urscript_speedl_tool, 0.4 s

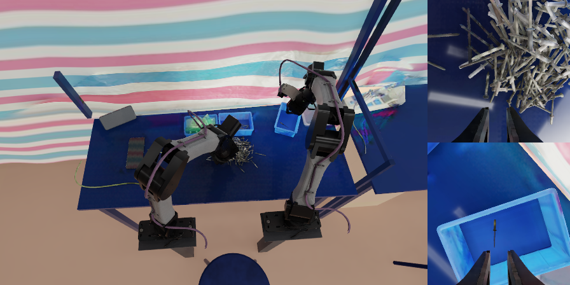R 298 865 621, -25 95 19, 62 1 79, 13. L 36 921 433, 23 96 14, 85 -26 45, 14. Camera 973, -2 88 48, 100 2 0

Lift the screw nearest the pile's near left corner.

speedl(in_tool([0.000, -0.001, 0.001, 0.00, 0.00, 0.00]), a=5) # right
rq_move(216) # right
speedl(in_tool([-0.009, 0.010, 0.024, 0.07, -0.04, 0.00]), a=5) # left
rq_move(218) # left
